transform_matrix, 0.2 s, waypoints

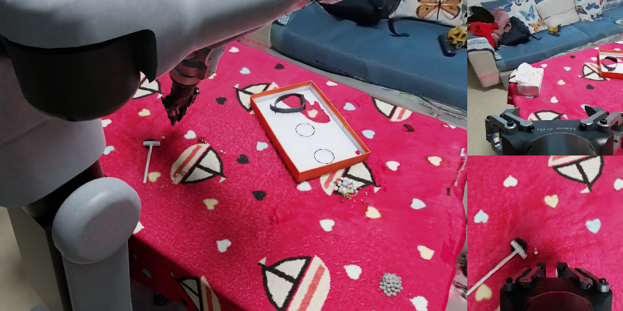R 344 113 58, 0 33 -95, 100 0 1, 17. L 302 355 241, 79 -18 -58, -25 -97 -4, 102. Camera -142 -528 780, 50 46 -73, 67 -74 0
right matrix: -0.003 1.000 0.005 0.344 0.945 0.001 0.326 0.113 0.326 0.005 -0.945 0.058; gripper: 0.017
left matrix: 0.558 -0.246 0.793 0.302 -0.173 -0.969 -0.178 0.355 0.812 -0.038 -0.583 0.241; gripper: 0.102

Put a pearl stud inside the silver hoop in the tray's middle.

right matrix: -0.053 0.998 -0.020 0.317 0.937 0.057 0.344 0.123 0.345 -0.001 -0.939 0.063; gripper: 0.016
